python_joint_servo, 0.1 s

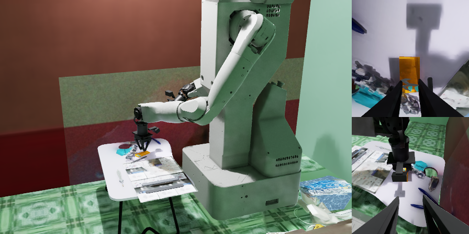R joints 51 0 -18 124 3 -10 35, 272 -275 180, 81 31 -50, 35 -94 0, 40. L joints 35 3 -78 -66 -56 -4 75, 428 -182 33, 0 0 -100, -37 93 0, 27. Camera 894 1714 926, -31 -89 -34, -94 33 0
right.servo_j([0.889, 0.006, -0.314, 2.168, 0.058, -0.174, 0.605])
right.gripper.move(0.040)
left.servo_j([0.606, 0.049, -1.357, -1.160, -0.974, -0.074, 1.310])
left.gripper.move(0.027)

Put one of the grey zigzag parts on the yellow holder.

right.servo_j([0.892, 0.012, -0.308, 2.172, 0.065, -0.179, 0.599])
left.servo_j([0.608, 0.046, -1.360, -1.153, -0.975, -0.079, 1.305])
left.gripper.move(0.021)
